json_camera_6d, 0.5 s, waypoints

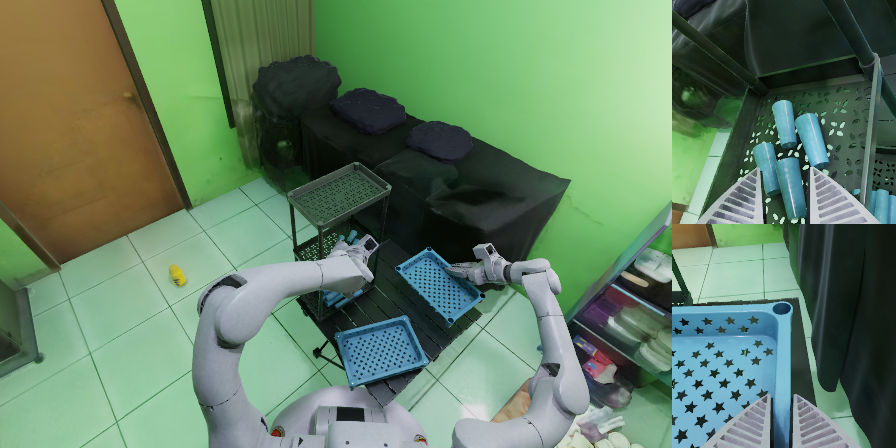R 432 169 1288, -48 7 88, 80 -37 47, 13. L 33 80 1160, -3 -15 99, 67 73 13, 34. Camera 1187, 2 -70 -72
{"right": {"position": [0.432, 0.169, 1.288], "rotation": [-0.357, -0.926, -0.126, 0.802, -0.373, 0.467], "gripper": 0.013}, "left": {"position": [0.033, 0.080, 1.160], "rotation": [0.744, -0.664, -0.075, 0.667, 0.733, 0.131], "gripper": 0.034}}

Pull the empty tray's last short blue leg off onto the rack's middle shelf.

{"right": {"position": [0.433, 0.169, 1.288], "rotation": [-0.357, -0.926, -0.126, 0.802, -0.373, 0.467], "gripper": 0.000}, "left": {"position": [0.034, 0.072, 1.152], "rotation": [0.746, -0.662, -0.079, 0.666, 0.734, 0.132], "gripper": 0.036}}
